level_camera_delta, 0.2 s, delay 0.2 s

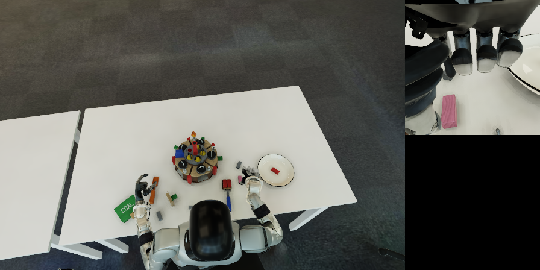R 176 1063 456, -21 98 2, -22 -3 -98, 50, tips -15 -66 138, -16 -129 135, 2 -82 86, 16 -84 82, 28 -86 76. L -259 1005 426, 68 -15 72, -72 5 69, 48, tips 13 67 138, 11 129 135, 17 82 84, 30 83 78, 44 87 71. Camera 1121, -2 83 56, 100 2 0

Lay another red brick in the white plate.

R475498498500492498504i500500500m500500500r500500500 L500500500500500500499i500501500r500500500
